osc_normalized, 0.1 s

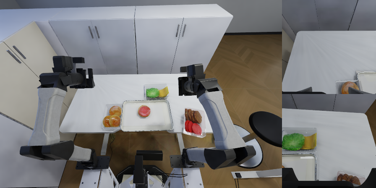R 312 -280 254, 68 -10 -73, -4 -99 10, 48. L 342 292 310, 76 -1 -66, -1 -100 0, 74. Camera -112 -25 788, 62 1 -78, -1 -100 -2

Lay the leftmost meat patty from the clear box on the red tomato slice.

[-0.084, 0.005, -0.143, -0.102, 0.091, -0.077, 0.12, 0.000, 0.000, 0.000, 0.000, 0.000, 0.000, -1.00]
